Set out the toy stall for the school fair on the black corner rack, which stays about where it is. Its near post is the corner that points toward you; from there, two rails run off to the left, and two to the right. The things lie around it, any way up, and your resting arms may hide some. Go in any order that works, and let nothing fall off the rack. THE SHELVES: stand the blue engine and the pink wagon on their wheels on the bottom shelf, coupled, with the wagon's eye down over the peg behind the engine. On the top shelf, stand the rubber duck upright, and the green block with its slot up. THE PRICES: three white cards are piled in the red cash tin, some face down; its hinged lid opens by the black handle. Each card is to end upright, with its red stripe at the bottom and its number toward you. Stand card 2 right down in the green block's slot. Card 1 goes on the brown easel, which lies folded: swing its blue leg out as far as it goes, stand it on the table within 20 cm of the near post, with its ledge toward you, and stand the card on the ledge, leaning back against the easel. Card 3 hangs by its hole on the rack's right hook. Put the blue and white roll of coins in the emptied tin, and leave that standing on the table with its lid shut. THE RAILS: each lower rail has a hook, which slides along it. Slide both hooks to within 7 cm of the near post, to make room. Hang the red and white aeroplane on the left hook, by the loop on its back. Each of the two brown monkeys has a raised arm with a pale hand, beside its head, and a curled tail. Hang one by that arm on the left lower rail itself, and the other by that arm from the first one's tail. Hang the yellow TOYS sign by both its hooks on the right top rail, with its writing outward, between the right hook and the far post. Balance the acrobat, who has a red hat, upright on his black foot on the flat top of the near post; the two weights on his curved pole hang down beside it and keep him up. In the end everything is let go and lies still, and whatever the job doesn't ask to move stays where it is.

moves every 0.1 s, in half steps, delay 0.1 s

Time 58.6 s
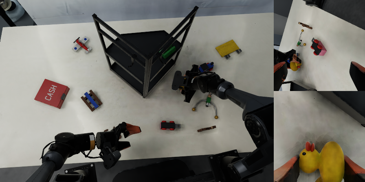C572 R558711329488594532524472593062 L501685265585551514459580456098

R499500498498500501491
R499500498500500500492
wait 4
R499486498 L520492517509508495492
R500472500 L538484535516514491492
R500454500 L556478548524518489486
R499438502 L566474553526518488490
R499440504 L559476545522516489495
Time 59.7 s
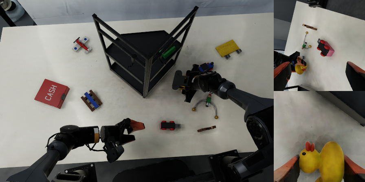C572 R558707329488594530524473593062 L508683271588546510460585467081

R491446484497496505490 L561478542522516489489
R483452465494492508490 L565480543523516487489
R480460460492490509490 L561482538522514489495
R471464446488488514490 L561482538523514487490
R467466431484484517490 L563484537523514487490
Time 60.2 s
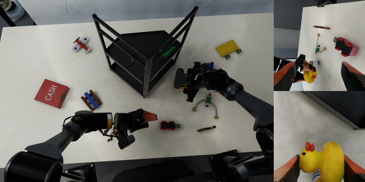C572 R555698324482595527521477595062 L519681281592538507463592483066

R462468424483482520490 L565484537523514487495
R461468420484482522490 L544488522516508491500
R461466418482480522490 L524490510509504495500
R463468425484482522490 L510494499
R462468424484480522490 L508494498
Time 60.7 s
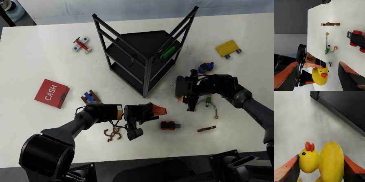C572 R548692310467593513512490599062 L527680286594533505467594494061

R465470425484482524490 L505496496
R468472428485482521490 L505496496
R476478449488488516490 L505496496
R481480458491490513490 L504496499
R483482463491490513490
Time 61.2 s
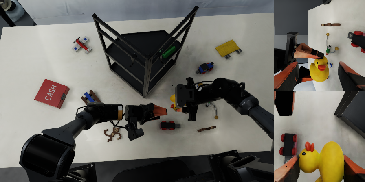C572 R543688300456590503503499600062 L527679285594533504468594494061

R485482463491490513490
R485484465493492512490
R486486469495494510490
R490486474495494510490
R491486476494494508490
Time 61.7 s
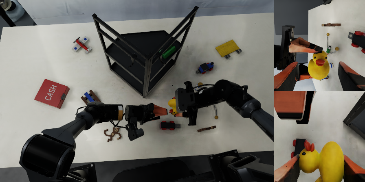C572 R541686294450587497498502600062 L527679285594533504468594494061

R488486474494494508490
R491488476494494508490
R492490479496496507490
R493492485497496505490
R495492489
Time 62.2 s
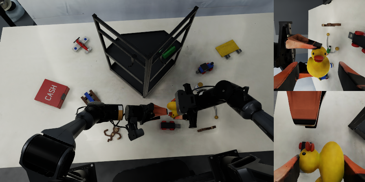C572 R540685292448585494496504600062 L527679285594533504468594495061

R497492490
R497492490
R498492492
R498494492
R498498494
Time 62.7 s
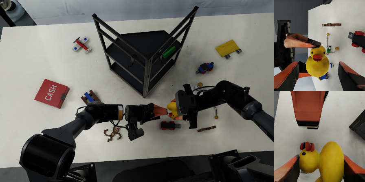C572 R539684291447585493495505600062 L527679285594533504468594495061

R499498498
R499500498
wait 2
L512504498502500499500
L527506498504500499500
L537510499
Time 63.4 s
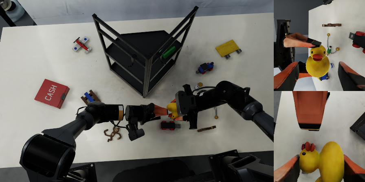C572 R539684291447584493495505600062 L529678285595531504469595496061

L540518503504500501500
L526520505
L521520506
L518518505
L520518504
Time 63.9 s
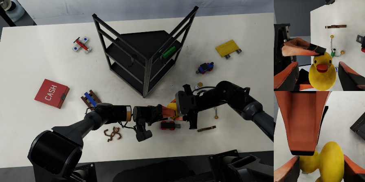C572 R539684291447584493495505600062 L536680285595530504470595498061

L516518506
L514518506
L514520504
L516520504
L514518504
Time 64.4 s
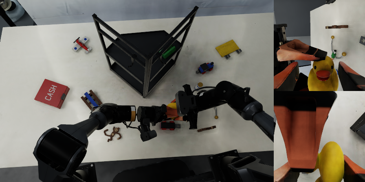C572 R539684291447584493495505600062 L540681285595530504470595498061

L507516504
L502514506
L499514504
L499514502
L499514502
L499514502
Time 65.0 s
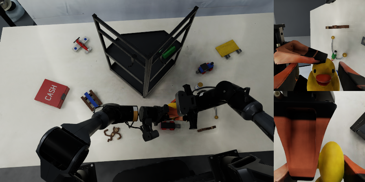C572 R539684291447584493495505600062 L541681285595531504470595498061

L499512502
L499508502
L500502500
hold
hold
